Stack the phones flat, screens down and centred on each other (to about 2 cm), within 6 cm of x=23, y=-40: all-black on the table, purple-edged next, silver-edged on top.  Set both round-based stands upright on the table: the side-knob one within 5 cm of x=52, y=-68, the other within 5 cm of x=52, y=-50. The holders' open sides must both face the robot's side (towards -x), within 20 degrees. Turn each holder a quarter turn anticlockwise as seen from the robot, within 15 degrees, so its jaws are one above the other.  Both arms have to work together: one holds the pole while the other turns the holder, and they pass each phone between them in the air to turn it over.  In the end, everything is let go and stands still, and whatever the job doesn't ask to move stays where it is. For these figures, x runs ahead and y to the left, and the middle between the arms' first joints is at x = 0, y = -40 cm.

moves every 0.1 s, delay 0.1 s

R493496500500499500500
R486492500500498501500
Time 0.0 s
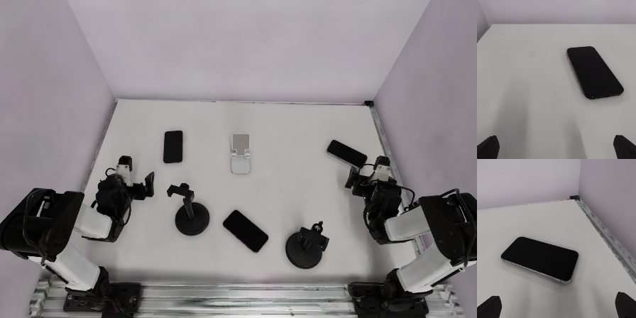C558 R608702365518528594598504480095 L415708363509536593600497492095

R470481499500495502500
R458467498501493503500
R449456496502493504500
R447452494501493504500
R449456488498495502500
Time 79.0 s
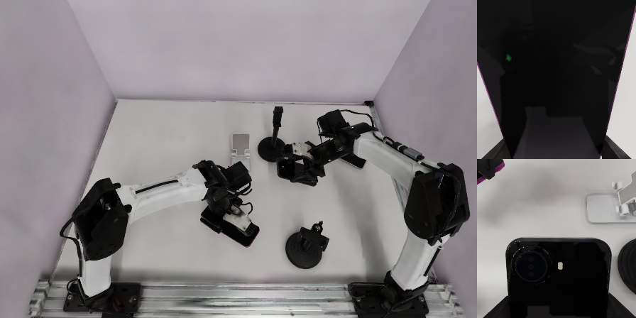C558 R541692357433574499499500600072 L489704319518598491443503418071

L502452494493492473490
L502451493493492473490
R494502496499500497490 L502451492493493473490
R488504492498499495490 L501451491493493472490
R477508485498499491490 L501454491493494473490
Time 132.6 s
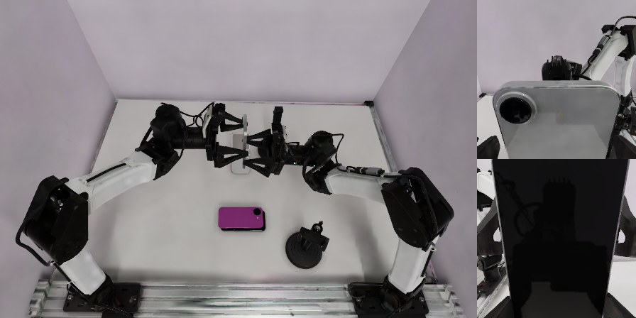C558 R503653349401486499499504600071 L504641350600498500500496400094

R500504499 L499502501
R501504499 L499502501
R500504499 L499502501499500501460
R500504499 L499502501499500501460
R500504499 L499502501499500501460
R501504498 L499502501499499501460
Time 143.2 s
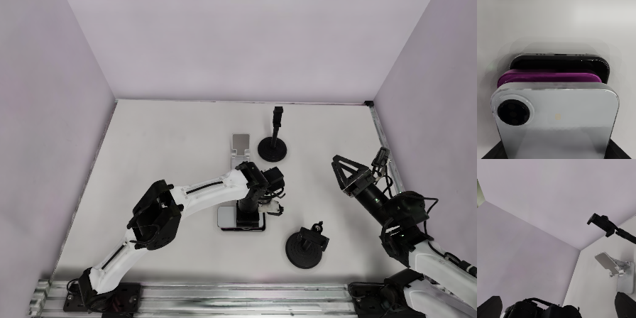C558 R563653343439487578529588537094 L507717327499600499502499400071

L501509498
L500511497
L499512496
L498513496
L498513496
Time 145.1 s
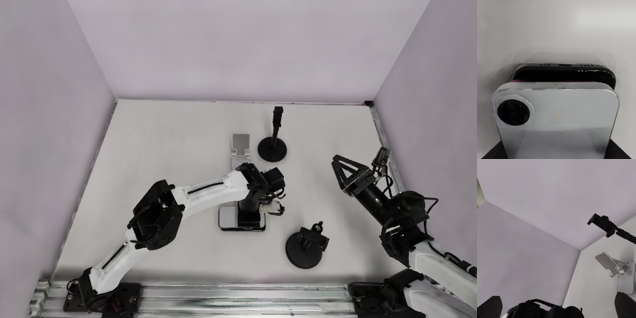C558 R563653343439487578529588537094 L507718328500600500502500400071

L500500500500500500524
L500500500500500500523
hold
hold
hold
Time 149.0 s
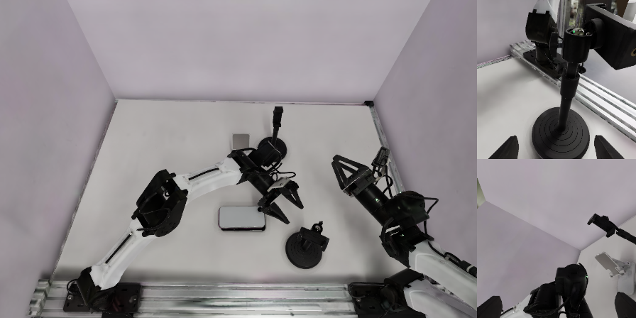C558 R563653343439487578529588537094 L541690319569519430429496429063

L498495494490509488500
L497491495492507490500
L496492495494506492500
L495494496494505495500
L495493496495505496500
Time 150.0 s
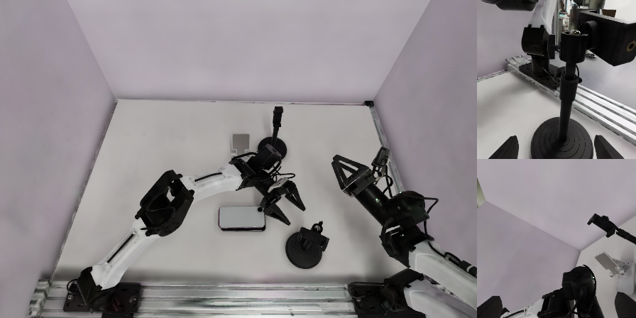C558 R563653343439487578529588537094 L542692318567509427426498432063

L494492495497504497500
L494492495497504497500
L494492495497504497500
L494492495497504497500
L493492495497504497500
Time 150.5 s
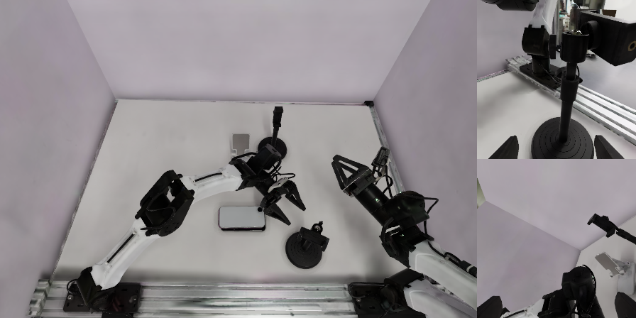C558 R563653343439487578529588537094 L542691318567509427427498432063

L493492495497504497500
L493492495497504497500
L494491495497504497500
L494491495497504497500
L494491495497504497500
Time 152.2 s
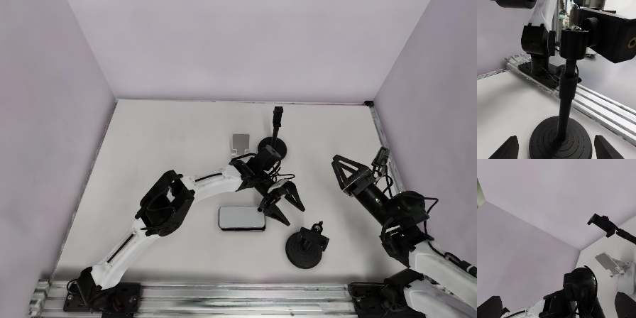C558 R563653343439487578529588537094 L542692318567509427426497432063

L499495488498504496500
L501498484499504496500
L504497481500504495500
L507495479501504493500
L510496478502503493500
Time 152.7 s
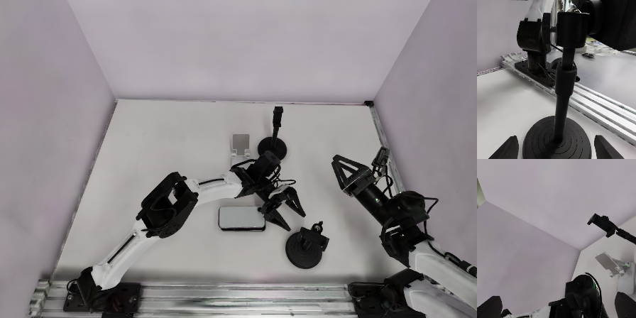C558 R563653343439487578529588537094 L543697314566508425425496434063

L513498477503502493500
L514499479503502494500
L512502482502501495500
L509508485
L507513488
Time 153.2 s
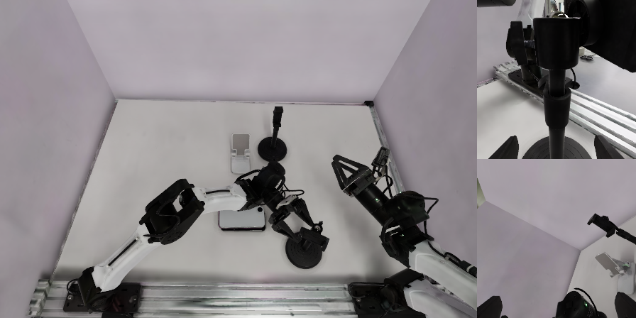C558 R563653343439487578529588537094 L549695306565506424424503435063

L506516491
L505516491
L504514491
L503511493
L503510493
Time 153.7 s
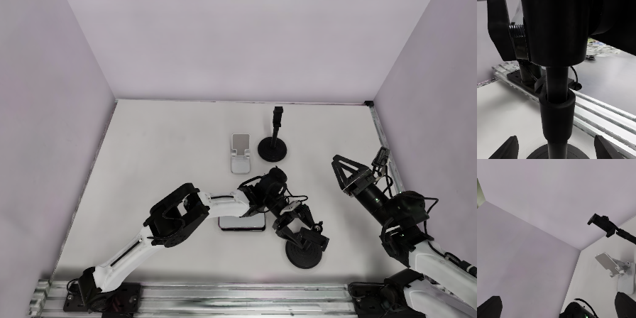C558 R563653343439487578529588537094 L551698303565506424424503435063

L503511493
L503511494
L502510495
L501507496
L500505498
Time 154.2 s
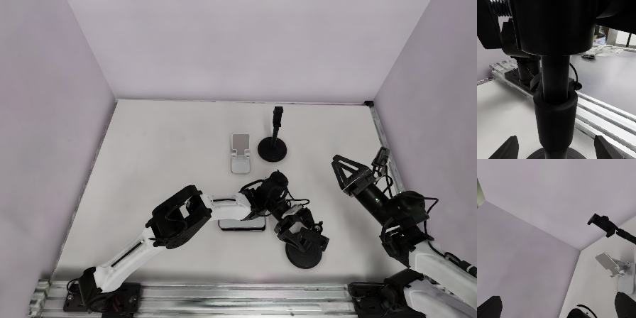C558 R563653343439487578529588537094 L552699302565506424424502435063

L500504498
L500504498
L499504498
L499504498
L499504498
L499505498
L499505498
L499505498
L499505498
L499505498
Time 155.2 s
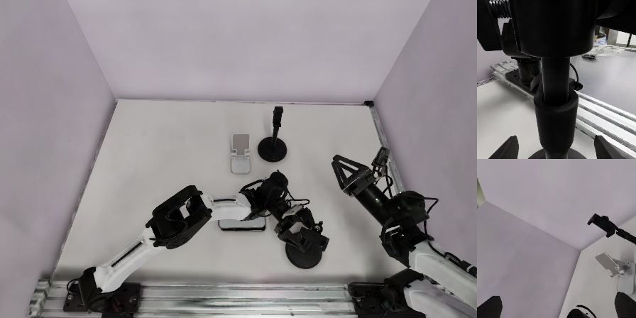C558 R563653343439487578529588537094 L552699302565505425424503435063

L499505498
L499504498
L499502499
hold
hold
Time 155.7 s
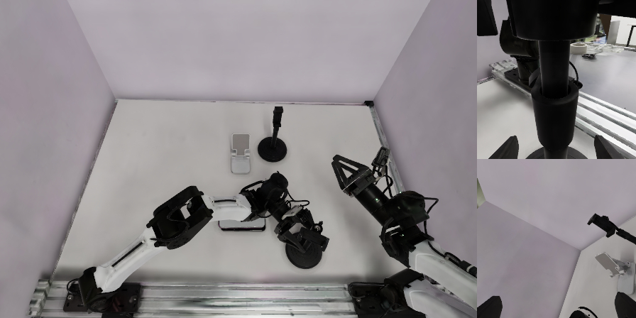C558 R563653343439487578529588537094 L552700302565506424424503435063

L499500499500501500460
L499500499500501500460
L499500499500501500460
L499500499500501500476
L499500499500501500483
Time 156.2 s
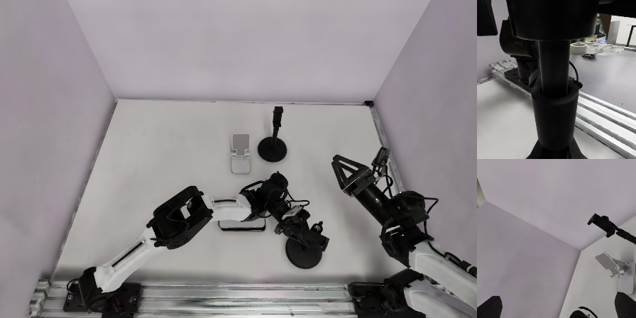C558 R563653343439487578529588537094 L552700302565505424424502435016

L499500500500500500486
L499500499500500500486
L499500500500500500486
L499496499501501499490
L499492499
L500484499502501497490
L500475499502501496490
L500472499503502495490
L500468499503502494490
L500468500503502494490
L500469499503502494490
L500469500503502494490
L500468499503502494490
L500468499503502494490
L500469499503502494490
L500469500503502494490
L500468499503502494490
L500469500503502494490
L500469500503502494490
L500469499503502494490
L500468500503502494490
L500468499503502494490
L500468499503502494490
L500468499503502494490
L500469500503502494490
L500469499503502494490
L500469499503502494490
L500469500503502494490
L500469499503502494490
L500469500503502494490
L500469499503502494490
L500469500503502494490
L500469499503502494490
L500469499503502494490
L500469500503501494490
L500469499503502494490
L500469499503502494490
L500469500503502494490
L500469500503501494490
L500469500503502494490
L500469499503502494490
L500469499503502494490
L500469499503502494490
L500469500503501494490
L500469500503501494490
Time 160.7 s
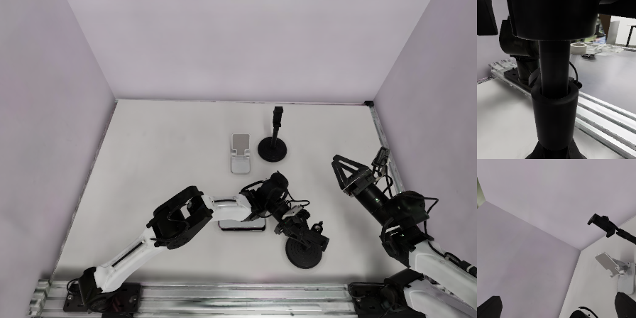C558 R563653343439487578529588537094 L552700301565506424424502435015

L500470500503501494490
L500470500503501494490
L500470500503501494490
L500470500503501494490
L500467500504502493490
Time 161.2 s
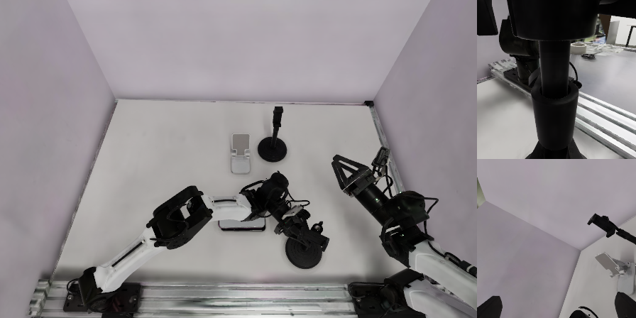C558 R563653343439487578529588537094 L552700301565506424424502435015

L500463500504502492490
L500455501504501491490
L500447503505501490490
L499441513505497490490
L498435523505492490490
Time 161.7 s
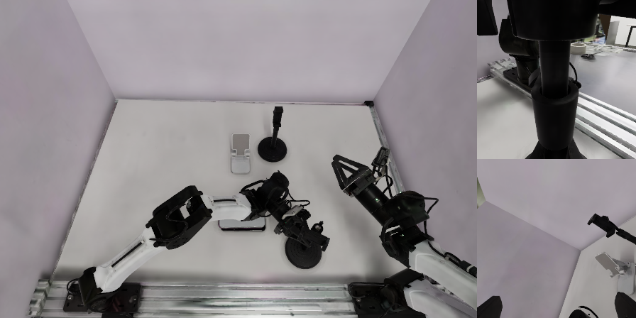C558 R563653343439487578529588537094 L552699301565506424424500435015

L497434537506486489490
L496439548506481490490
L496450548505481491490
L495457552505480491490
L496460551505479491490
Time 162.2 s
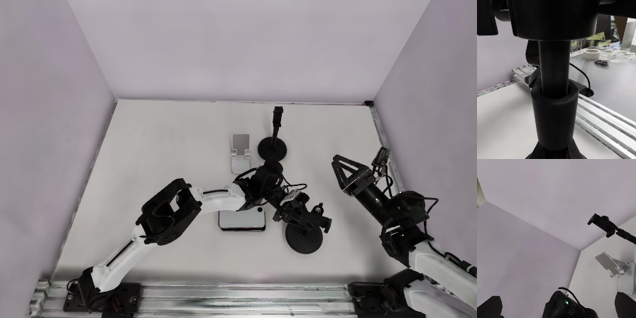C558 R563653343439487578529588537094 L551689313576506435435502424016

L496460542506482491490
L495455545506481490490
L494449549508479488490
L494448545508481487490
L491449550508479487490
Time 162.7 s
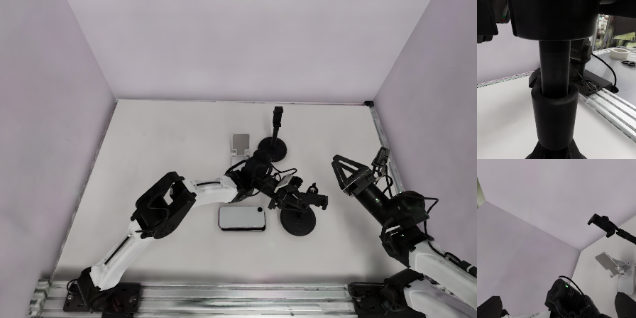C558 R563653343439487578529588537094 L549690327587509451451499413016

L489450552508478486490
L489453546508480487490
R497503501499501501500 L487454548508479486490
R495505502497502502500 L485454550509477485490
R495506502497502503500 L486453544509480485490
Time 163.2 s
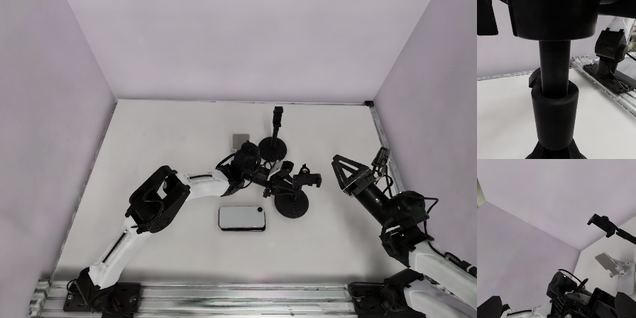C558 R563653343440487579529588537094 L545691341595509470470498405016

R490513503493505505500 L483455547510479485490
R487518504490508507500 L481456549510479485490
R489517503491507507500 L484455539511482485490
R489521504488511508500 L486462533511485486490
R490523504487514509500 L489467527511488486490
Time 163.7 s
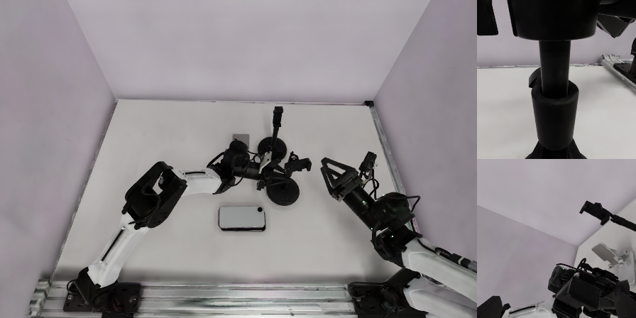C558 R557659344443493582526593526094 L540695354599509488489497401016

R481527501484516509500 L492474521511491486490
R477528500482517509500 L495483516510493488490
R479518499483520510470 L495494514507494490490
R481511498485520511470 L494505513505494493490
R491509499489517508481 L494505512504494494490
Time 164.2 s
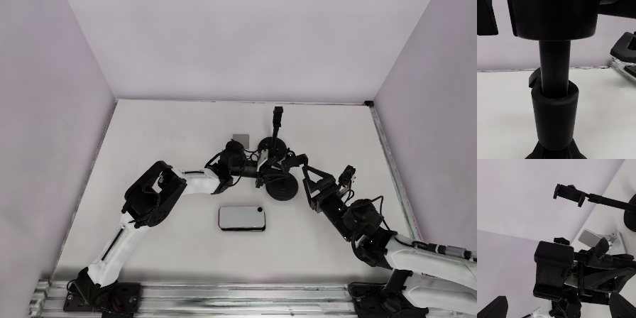C558 R544667340453506588519598504065 L539695355599506492492500400016

R499511500491515505500 L494506512503495495490
R503511501492512503500 L495501512504495494490
R500508499493509502500 L495498513504495494490
R498507498495506501500 L495502512503495495490
R500508499496504499500 L495505512502495496490
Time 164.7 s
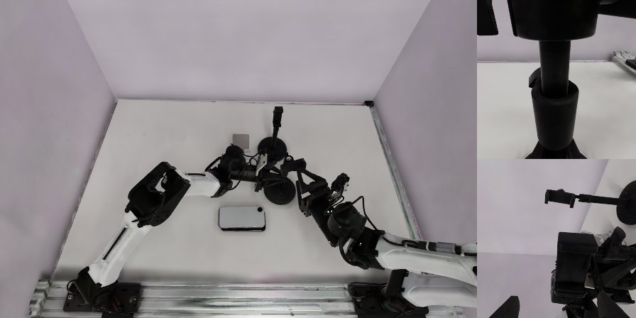C558 R542668340463509592513599495065 L539700355599508492492499400016

R501509500497503498500 L494508512501495497490
R501508500498502498500 L494511512501495498490
R500507500498502498500 L494512511500495498490
R499506500 L494515511499495499490
R499506499 L493518511499495500490
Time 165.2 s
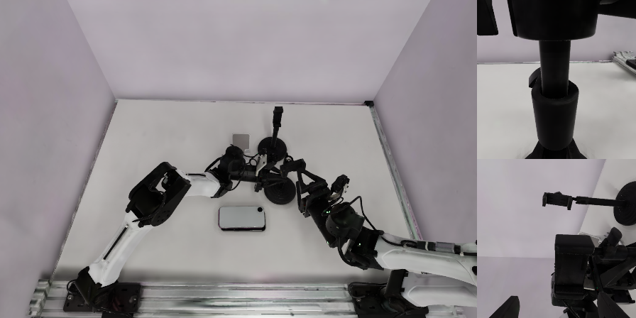C558 R542669340465510593513599494065 L539700355599507492492500400016

R499505499 L493518511498495500490
R499505499 L493517511498495500490
R498505499 L493517511498495500490
R498506499 L493517511498495500490
R498505499 L493517511498495500490
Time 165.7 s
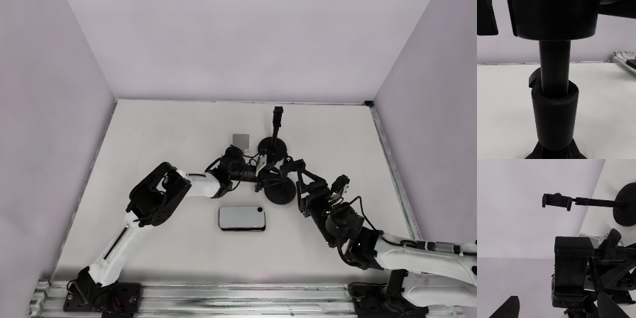C558 R543669340465510593513599494065 L539700355600506492492501400016

R498505499 L494516510497495501490
R498505499 L494516509497495502490
R498505499 L494516510497495502490
R498506499 L494516509497495502490
R499505499 L494516509497495502490
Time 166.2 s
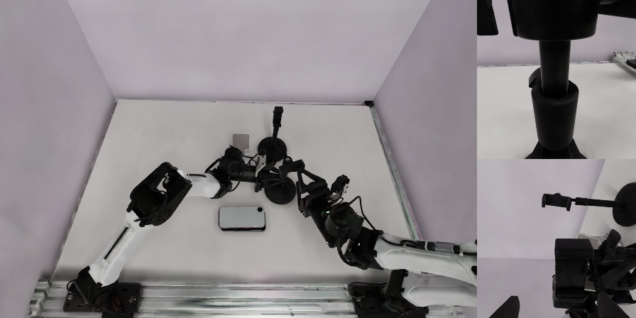C558 R542669340465511593513599493065 L539700355600505492492502400016

R500504499 L494516509496495502490
R500503500 L494516509497495502490
L494516510497495502490
L494516510497495502490
L494516510497495502490
L494516509496495502490
L494516509496495502490
L494516509497495502490
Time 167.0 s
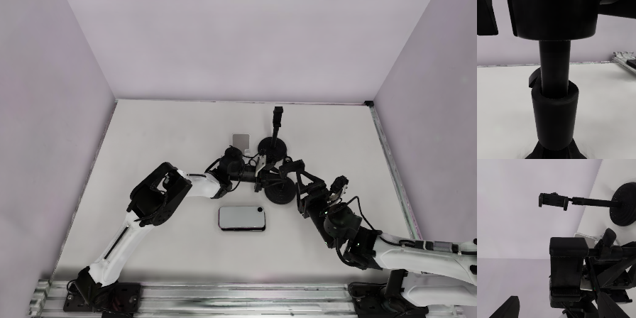C558 R542670340466512593514599492065 L539700355600505492492502400016

L494516509497496502490
L494516509497496502490
L494516509497496502490
L494516509497496502490
L494516509497496502490
L494516509497496502490
L495516508497496502490
L495516507497496503490
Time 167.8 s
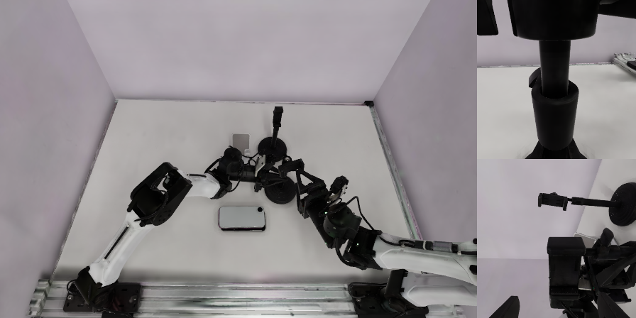C558 R542670340466512593514599492065 L539700356600504493493501400016

L496516507497496503490
L496516506497497504490
L496516506497497504490
R499501504 L497513505498497504490
R497503507500502500500 L497510504498498503490
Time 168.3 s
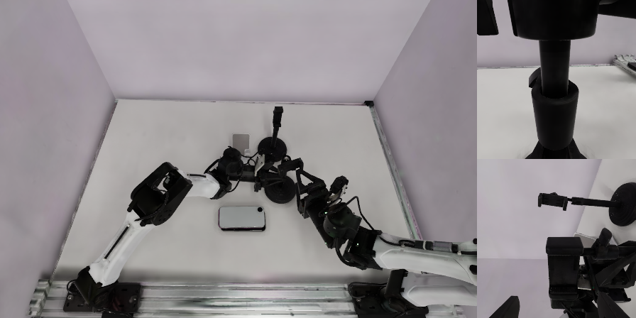C558 R542670340466512593514599492065 L538700356600503493493501400016

R495505515500504500500 L498505503498498502490
R494504520500504500500 L499500502499499502490
R497500520501504502500 L499498501
R499495520502504503500 L499496501499500501490
R500493517503502504500 L500495501
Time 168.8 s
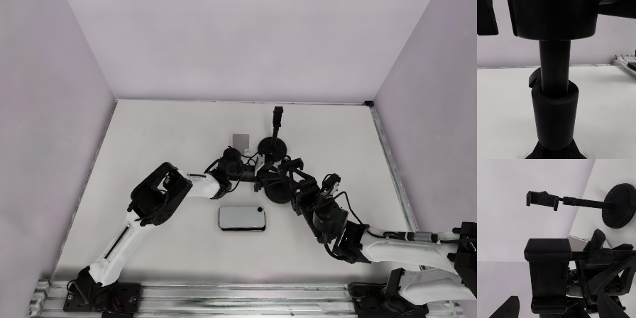C558 R539675345469516594518598489065 L538700356600503493493501400016

R499493515503501504500 L500494500
R499493513503500504500 L500493500
R497493512502500504500 L500493500500500500490
R496492512502499503500 L500492500
R497493512502499503500 L500492500
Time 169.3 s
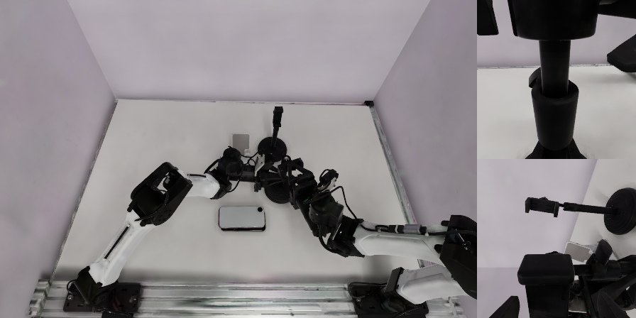C558 R538675349471516595517598489065 L538700356600503493493501400016

R498494510502499503500 L500492500
R499495507502499502500 L500492500
R499494504502498502500 L500492500
R500493503503499503500 L500493500
R500493503503499503500 L500493500
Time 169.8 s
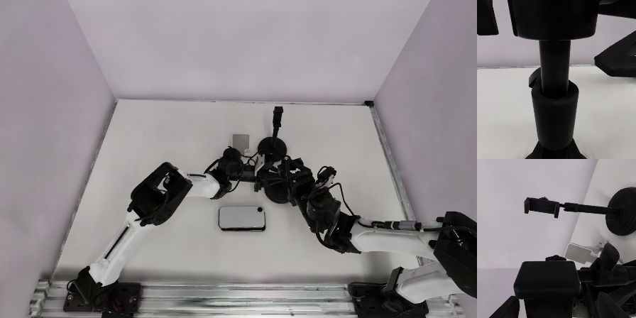C558 R537675351471516594517598489065 L538700356600503493493501400016

R501493503503499503500 L500493500
R501494503502499502500 L500493500
R501495503 L500493500
R501495503 L500493500
R501495503 L500493500
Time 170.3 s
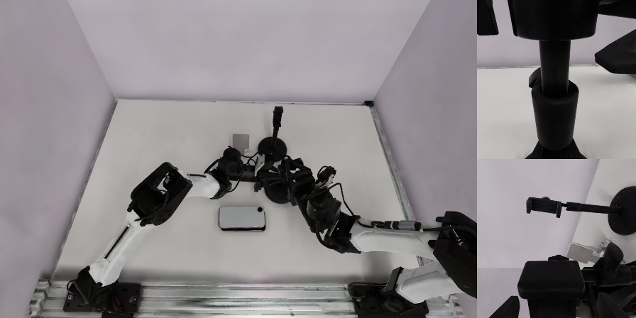C558 R537674351471515595516598489065 L538700356600503493493501400016

R501495503 L500494500
R501495503 L500493499
R501495503 L500494499
R501495503 L500493499
R501496501 L500493499
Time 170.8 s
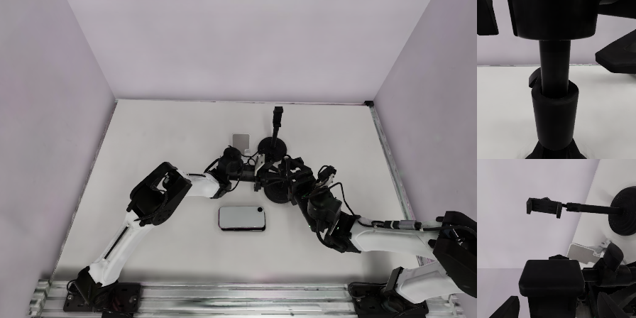C558 R538674352471514595515598490065 L538700356600504494494500400016

R500497500 L500494499
R500497500 L501493499
L501494499
L501493499
L500493499
L501494499
L501493499
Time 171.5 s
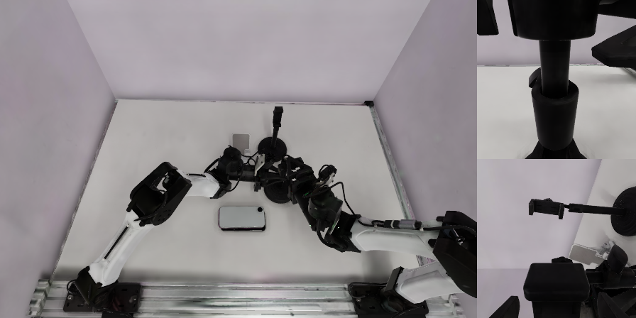C558 R538674352471514595515598490065 L538700356600504494494500400016

L501493499
L501494499
L501493499
L501493499
R501500499500500500460 L501494499
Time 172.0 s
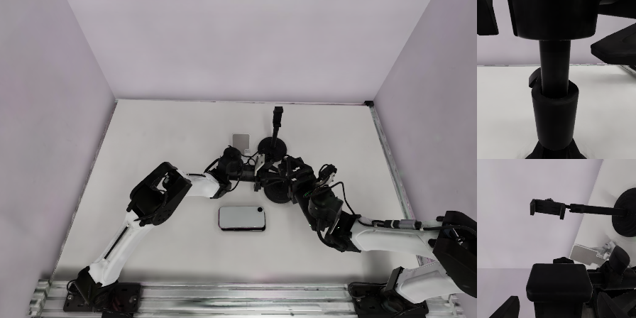C558 R538673352471513595515598491065 L538700356600504494494500400016

R501500499500500500460 L501493499
R500500499500500500460 L500494499
R500499499500500501467 L501494499
R500499499500500500467 L501494499
R500499499500500501467 L501494499
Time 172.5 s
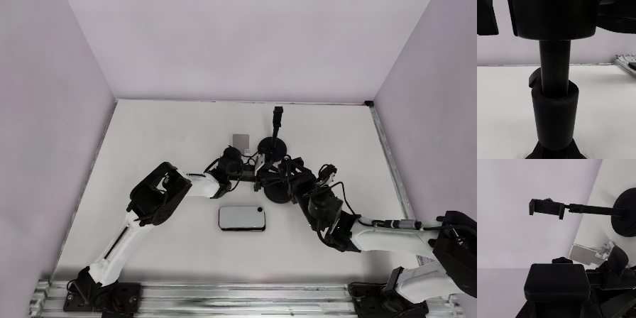C558 R538674352471514595515598491034 L538700356600504494494500400016

L501494499
L501494499
L501494499
L501494499
L501494499
L501494499
L500494499
L501494499
L501494499
L501494499
L500494499
L500494499
L500494499
L500494499
L500494499
L501494499
L501495499
L501495499
L501495499
L501495500
L501495499
L501495499
L501495500
L501495499
L501495500
R500500500503499493490 L501495500
R500500500505498486490 L501495500
R500500500508496473490 L501495500
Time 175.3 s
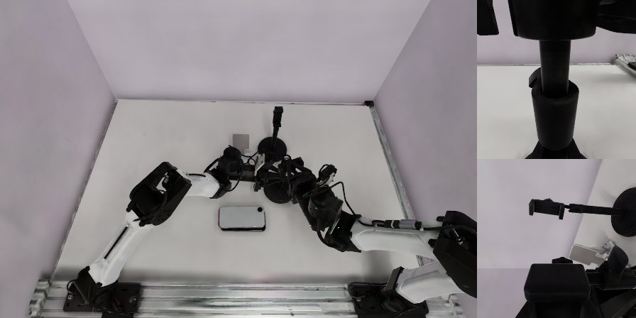C558 R538674352471514595517598491034 L538700356600504494494500400016

R500500500512495461490 L501495500
R500499500515494450490 L500495500
R500500500517493443490 L500495500
R500500500518493439490 L500495500
R500500500519492437490 L501496500
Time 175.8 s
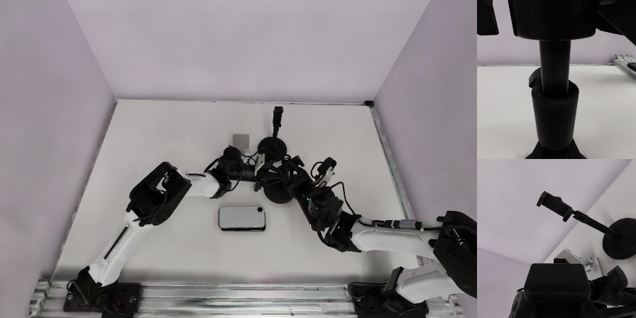C558 R538673352471513595560580508034 L538700356600504493493499400016

R500500500519492436490 L501497500
R500501500519492437490 L500497500
R500501500517493441490 L500497501
R499500500516493446490 L500497501
R499500500513495455490 L501497501
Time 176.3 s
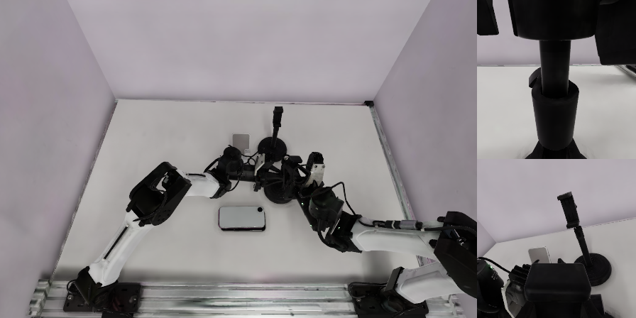C558 R537673351471513595594524526034 L538699356600504493493499400016

R499501501511496462490 L501497501
R500501501508497473490 L501497501
R500500501505498482490 L501497501
R500501501503499489490 L501497501502499499540
R499501500502499492490 L501497501502499499540
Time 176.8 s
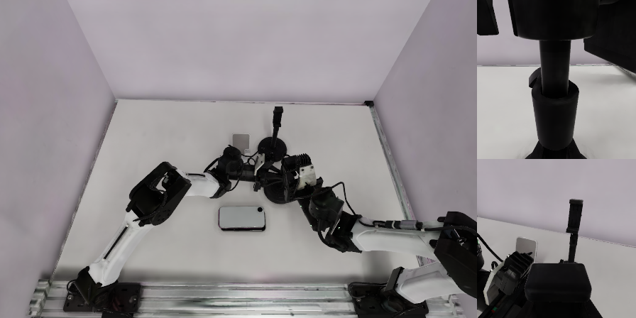C558 R537673351470513595595495531034 L538699356600504492492499400020

R500500501502500494490 L501497501502499499540
R500499501502500496490 L501503501501499500511
R501499502502501496490 L501509500499500501506
R501500501502501496490 L500512500
R501500501502501496490 L501512500
